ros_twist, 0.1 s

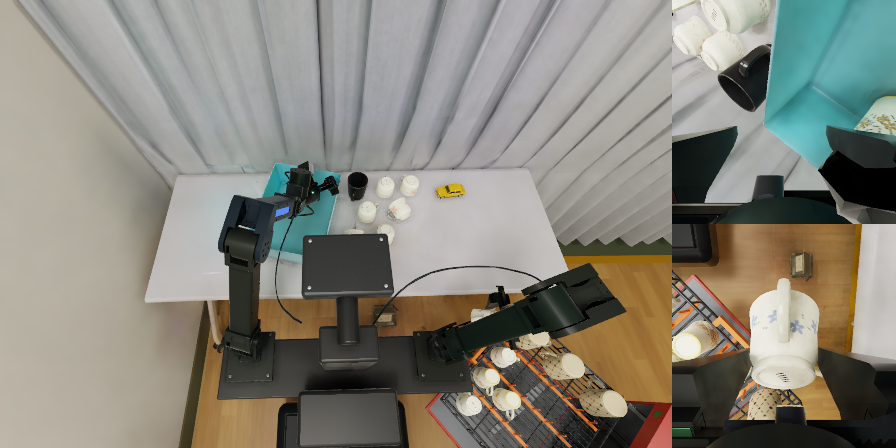R 93 -443 39, 9 13 -99, 100 0 9, 58. L 505 53 124, 61 -47 -63, 1 81 -59, 81. Camera -84 23 993, 47 0 -88, 0 -100 0

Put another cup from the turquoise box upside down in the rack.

right_twist: {linear: {x: -0.085, y: -0.103, z: -0.052}, angular: {x: -0.37, y: 0.02, z: -0.11}}
right_gripper: {position: 0.017}
left_twist: {linear: {x: 0.008, y: 0.016, z: 0.006}, angular: {x: 0.20, y: 0.28, z: 0.21}}
left_gripper: {position: 0.080}
